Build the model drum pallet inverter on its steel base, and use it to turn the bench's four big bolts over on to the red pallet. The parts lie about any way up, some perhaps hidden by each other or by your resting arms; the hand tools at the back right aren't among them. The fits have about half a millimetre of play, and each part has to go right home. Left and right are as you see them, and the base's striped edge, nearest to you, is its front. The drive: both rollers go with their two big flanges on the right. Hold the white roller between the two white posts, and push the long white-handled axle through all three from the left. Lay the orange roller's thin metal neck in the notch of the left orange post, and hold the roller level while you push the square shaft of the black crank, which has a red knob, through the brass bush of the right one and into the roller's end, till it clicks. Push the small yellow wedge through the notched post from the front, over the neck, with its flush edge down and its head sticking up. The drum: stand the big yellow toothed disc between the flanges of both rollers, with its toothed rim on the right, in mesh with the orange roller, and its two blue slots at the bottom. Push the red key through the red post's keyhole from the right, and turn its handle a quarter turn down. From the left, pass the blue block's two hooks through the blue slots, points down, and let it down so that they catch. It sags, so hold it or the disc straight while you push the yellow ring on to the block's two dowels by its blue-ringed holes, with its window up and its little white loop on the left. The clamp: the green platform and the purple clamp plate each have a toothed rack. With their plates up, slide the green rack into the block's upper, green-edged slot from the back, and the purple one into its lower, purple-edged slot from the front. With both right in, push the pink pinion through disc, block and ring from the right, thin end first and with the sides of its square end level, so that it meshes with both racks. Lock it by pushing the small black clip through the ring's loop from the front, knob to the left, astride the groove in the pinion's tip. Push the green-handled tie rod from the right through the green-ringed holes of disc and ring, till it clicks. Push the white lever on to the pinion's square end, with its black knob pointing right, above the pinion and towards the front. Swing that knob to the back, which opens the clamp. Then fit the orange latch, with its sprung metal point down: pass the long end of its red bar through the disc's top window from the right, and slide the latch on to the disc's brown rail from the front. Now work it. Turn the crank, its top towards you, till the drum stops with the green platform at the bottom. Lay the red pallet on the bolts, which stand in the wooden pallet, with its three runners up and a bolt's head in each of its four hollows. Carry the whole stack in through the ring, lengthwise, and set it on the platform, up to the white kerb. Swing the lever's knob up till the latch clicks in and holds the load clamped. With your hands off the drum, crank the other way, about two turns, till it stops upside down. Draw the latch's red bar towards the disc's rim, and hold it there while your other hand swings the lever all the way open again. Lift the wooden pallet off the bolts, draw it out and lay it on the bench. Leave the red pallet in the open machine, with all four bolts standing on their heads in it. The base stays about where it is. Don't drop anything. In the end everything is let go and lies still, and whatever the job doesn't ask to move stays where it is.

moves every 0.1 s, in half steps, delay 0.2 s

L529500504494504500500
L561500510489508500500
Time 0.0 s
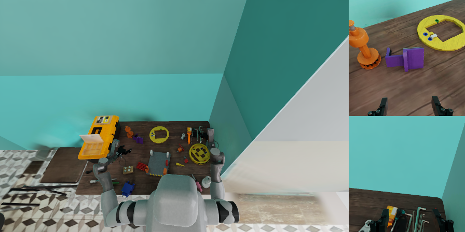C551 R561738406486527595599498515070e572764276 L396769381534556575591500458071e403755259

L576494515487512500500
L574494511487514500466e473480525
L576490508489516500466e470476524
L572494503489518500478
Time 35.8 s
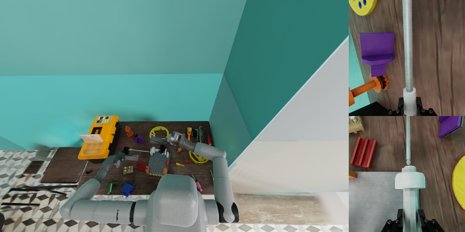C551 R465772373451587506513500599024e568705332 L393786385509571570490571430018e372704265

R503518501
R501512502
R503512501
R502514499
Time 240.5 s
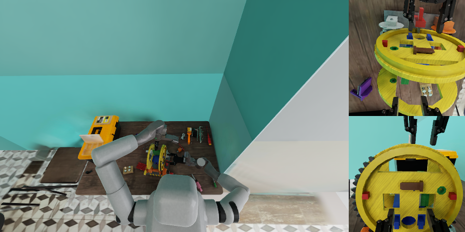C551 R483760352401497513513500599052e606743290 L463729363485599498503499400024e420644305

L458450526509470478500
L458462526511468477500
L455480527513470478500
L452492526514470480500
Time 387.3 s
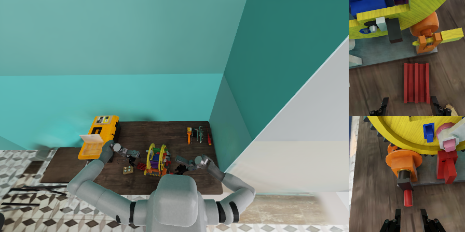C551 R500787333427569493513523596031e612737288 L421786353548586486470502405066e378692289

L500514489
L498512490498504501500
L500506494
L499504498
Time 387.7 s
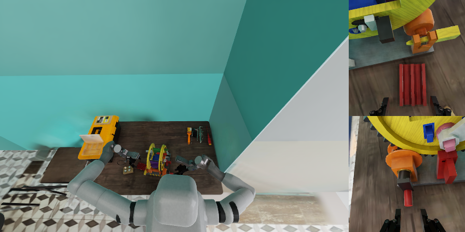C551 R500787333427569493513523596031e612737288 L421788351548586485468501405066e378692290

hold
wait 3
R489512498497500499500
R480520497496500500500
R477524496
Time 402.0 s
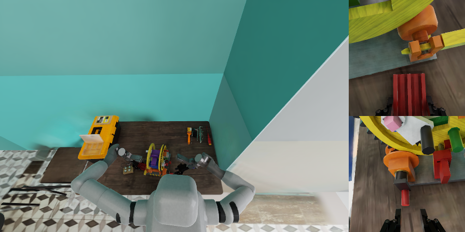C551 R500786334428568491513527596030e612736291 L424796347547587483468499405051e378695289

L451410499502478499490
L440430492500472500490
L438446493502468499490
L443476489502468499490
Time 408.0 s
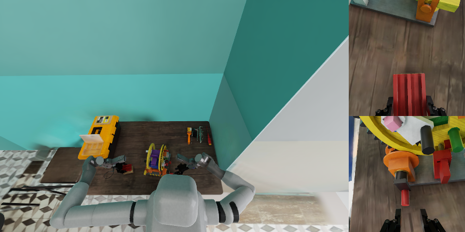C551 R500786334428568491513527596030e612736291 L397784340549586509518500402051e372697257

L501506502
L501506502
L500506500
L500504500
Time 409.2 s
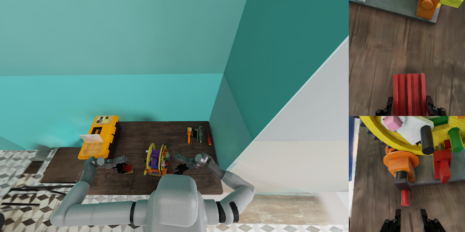C551 R500786334428568491513527596030e612736291 L398788340550586509518500402051e372697259

hold
L500500500
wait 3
L500500500500500500516
L500500500500500500516
L500500500500500500513
hold
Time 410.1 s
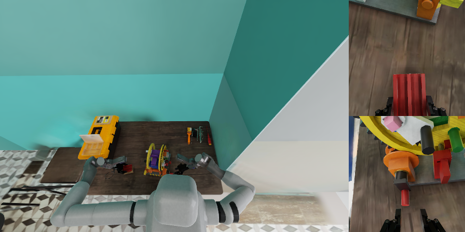C551 R500786334428568491513527596030e612736291 L398788340550586509518500402062e372697259

hold
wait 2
L491486499
L484472497
L472452500
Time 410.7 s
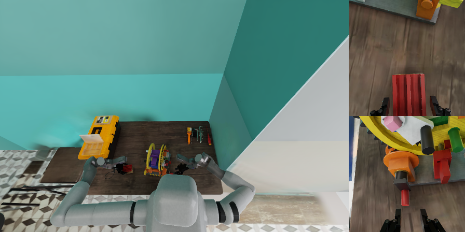C551 R500786334428568491513527596030e612736291 L398787340550586508517499402065e372697258

L466438500
L476458505
L490484508
L496498501
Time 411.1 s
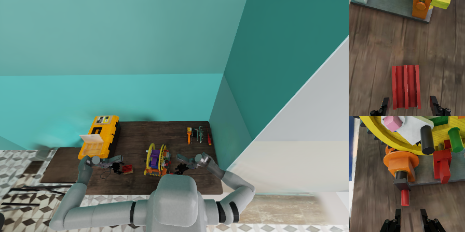C551 R500786334428568491513527596030e612736291 L392778339550586509518500402065e372697255

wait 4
L483492500504494488500
L465488502509490478500
L452504496508486476505
L456520491508488476505
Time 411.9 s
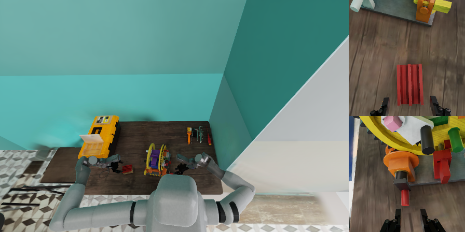C551 R500786334428568491513527596030e612736291 L390776340557581514521503402065e372697256

L467536486508490476500
L475542484506490476500
L483534483500494487500
L493534486495498493500
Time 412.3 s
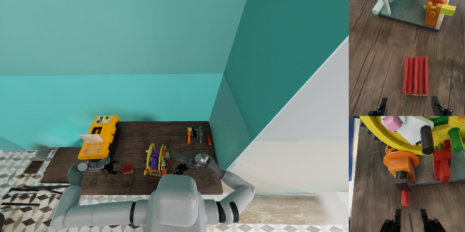C551 R500786334428568491513527596030e612736291 L383779340570566526529506405069e372697259

L504526494497498492500
L504530488496498495500
L505524492496498495500
L504522492496498495500
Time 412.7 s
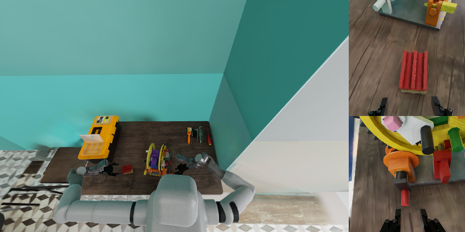C551 R500786334428568491513527596030e612736291 L383784338573563527532504405069e372697264

L504520494496500495500
L504520492496500495500
L504520492
L503516490497500499500e501510502
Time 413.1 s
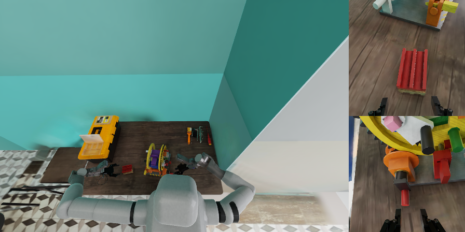C551 R500786334428568491513527596030e612736291 L383787338575560527533502406069e372698268

L502508495
hold
L499502496
hold
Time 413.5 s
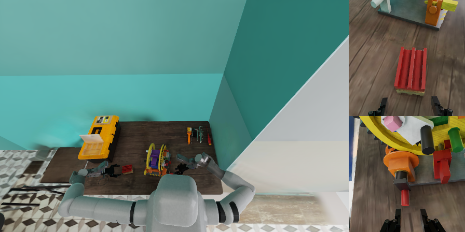C551 R500786334428568491513527596030e612736291 L384789337575560527533501406069e372699269

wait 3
L510514503499504498500
L517524506500508500500
L522530502498512501500
L518522502498510501500
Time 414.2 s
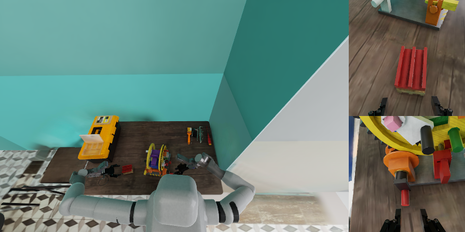C551 R500786334428568491513527596030e612736291 L385791338576560525531501405069e373700271

L513518500498506501500
L511514500498504501489
L509514501498504501489
L511514502500506500493
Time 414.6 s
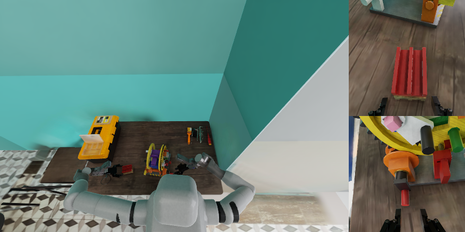C551 R500786334428568491513527596030e612736291 L388794338577560521527500404066e374702276

L511516500500506500500
L510514498
L506508498497504499495
L504504499499502498495
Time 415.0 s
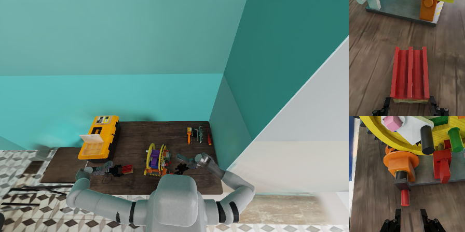C551 R500786334428568491513527596030e612736291 L389797339577560519524500403060e374703279

L502504499
hold
hold
hold
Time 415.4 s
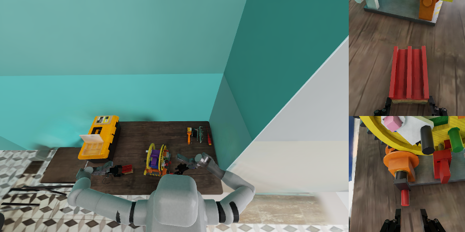C551 R500786334428568491513527596030e612736291 L389797339578560519523500403055e375704280

L502502499500502500460
L503502501500502500460
L502502499500500500460
L502500499500500500460e497502492
L502500499498500501460
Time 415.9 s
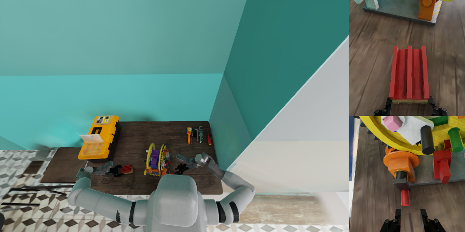C551 R500786334428568491513527596030e612736291 L389797339578560518523500403054e375704280

hold
hold
hold
hold
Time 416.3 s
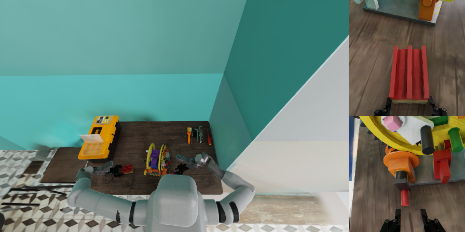C551 R500786334428568491513527596030e612736291 L390797339578560518523500403054e374704279

L500498500
L500494500500498500490
L500486500500496500490
L498480501502494499490
L498484507504494499490
L500492506
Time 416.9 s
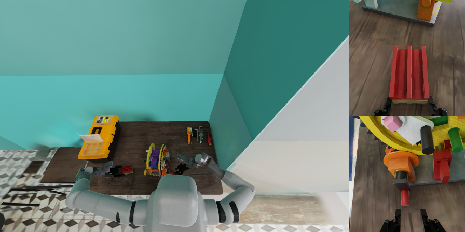C551 R500786334428568491513527596030e612736291 L390796338577560519525499403054e374703277

L502496506
L500496504
L498494505
L498494505
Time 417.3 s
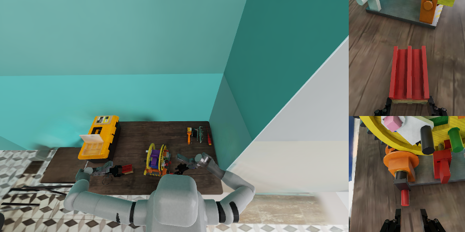C551 R500786334428568491513527596030e612736291 L390795338577560520526499403054e373701274

L498496505
L500496504
L500496504
L500496504
L498496505
L498496505
L500496504
L500496504
L500496504
L498496505
L498496505
L500496504
L500496504
L500496504
L498496505
L498496505
L498496505
L500496504
L500496504
L514470508501502502490
L528446511500502504490
L547434534506502504490
L558440547508504505490
L562448552507506506490
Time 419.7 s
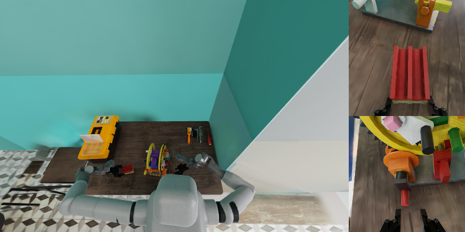C551 R500786334428568491513527596030e612736291 L394789338575564517525498403054e372698269

L559452551507506506490
L538466535505504502490
L538468533503504501490
L544468539501504504490
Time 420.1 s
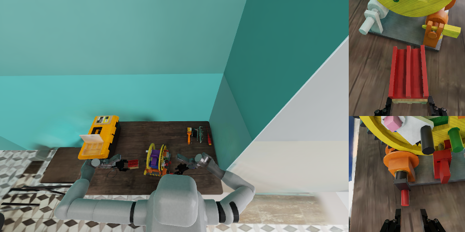C551 R500786334428568491513527596030e612736291 L405782346573567516521501402054e372697267

L541468536505504502490
L542464534504504499490
L551458535501506497490
L567446533504508492490
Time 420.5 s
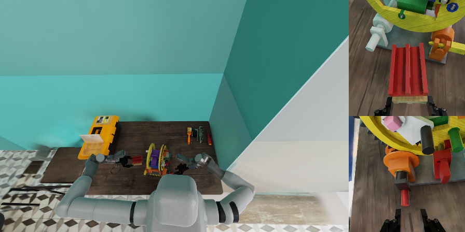C551 R500786334428568491513527596030e612736291 L411778352571569514520500402054e372696269

L569444526504506488490
L569448513503506486490
L570450506505506483490
L544468503502504489490
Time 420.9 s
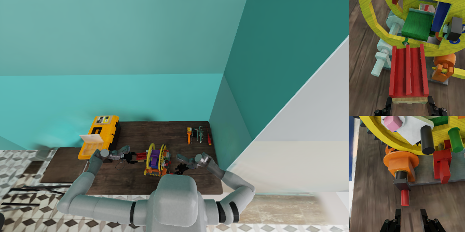C551 R500786334428568491513527596030e612736291 L425768356576563512515500401054e372696271

L514486503
L502492506
L500492506
L502492506
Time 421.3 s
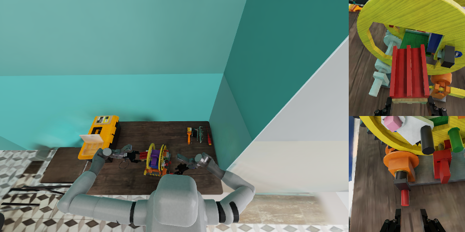C551 R500786334428568491513527596030e612736291 L430765356579560511514500401054e372696272

L502492506
L502492506
L502492506
L502492506
L501494504
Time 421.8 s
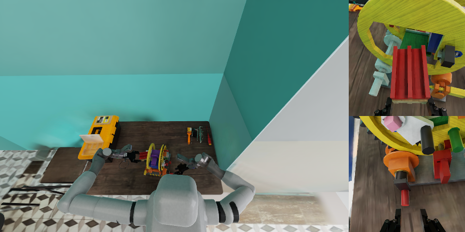C551 R500786334428568491513527596030e612736291 L430765356580560511514500401054e372696272

hold
hold
hold
hold
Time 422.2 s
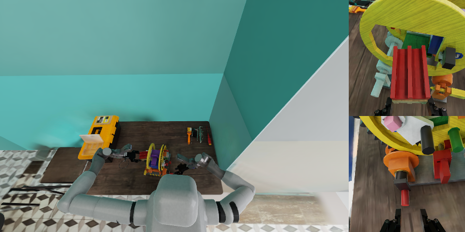C551 R500786334428568491513527596030e612736291 L430764356580559511514500401054e372696272

L505500502500502500490
L511500502502504499490
L511500500
L511500500500504500490
L513502501500506500490
L511502500
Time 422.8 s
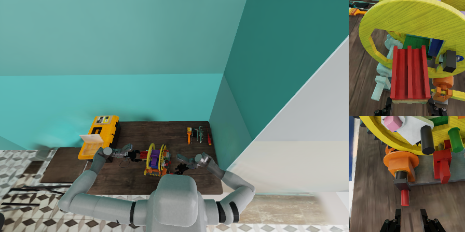C551 R500786334428568491513527596030e612736291 L432764357580559510511501401054e373695273

L511502500501504502490
L513502500501506502490
L513500500
L511500500502504499490
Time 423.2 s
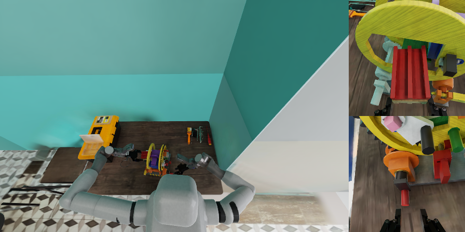C551 R500786334428568491513527596030e612736291 L435764357580560507508502400054e373695275

L513502501502506499490
L511502502
L511502500500504500490
L513502500500504500490
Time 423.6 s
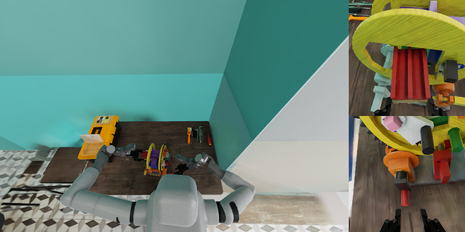C551 R500786334428568491513527596030e612736291 L437763358580559505504503400054e374695277

L512502498500504500490
L512504498500506500490
L513504500500506500490
L511504500
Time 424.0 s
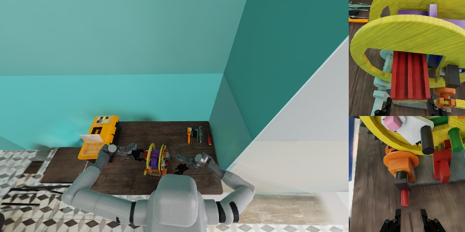C551 R500786334428568491513527596030e612736291 L440763358581559503501503400054e374695279

L511502500500504500490
L515502499500506500490
L515502499
L513502500500504500490
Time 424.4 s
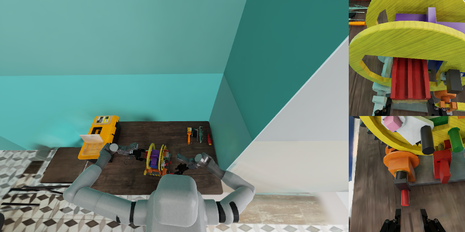C551 R500786334428568491513527596030e612736291 L442763358580559500498504400054e375695282

L513504500500504500490
L515504499500506500490
L513504500
L515502499500504500490
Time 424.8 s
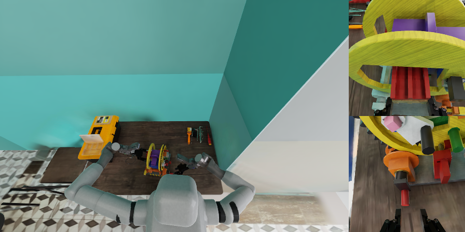C551 R500786334428568491513527596030e612736291 L445763358580559498495504400054e376695284

L513502500e506490515
L515502499500504500490e506488517
L515504499501506502490
L515502499500506500490
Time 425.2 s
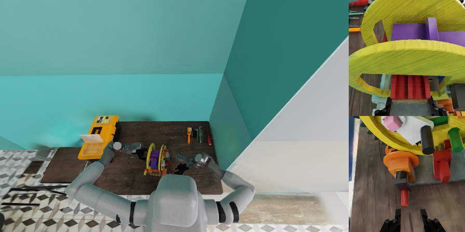C551 R500786334428568491513527596030e612736291 L448763358580559496492504400054e376694286

L510506498
L508510499
L506512498
L504512494
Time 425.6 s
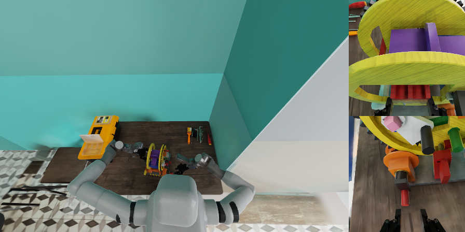C551 R500786334428568491513527596030e612736291 L450763359580559495490505401054e377693288

L502514495
L500514496
L500512496
L499512498
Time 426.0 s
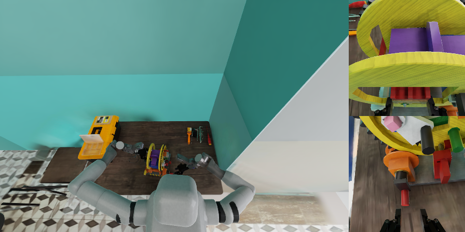C551 R500786334428568491513527596030e612736291 L451765359580559494490505401054e378694289

L499512496
L499512496
L499512496
L497512497
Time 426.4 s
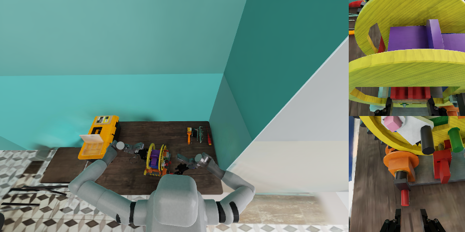C551 R500786334428568491513527596030e612736291 L451766359580559494490505401054e378694289

L497510497
L497510497e501492504
L499510496e501492504
L500500500500500500490
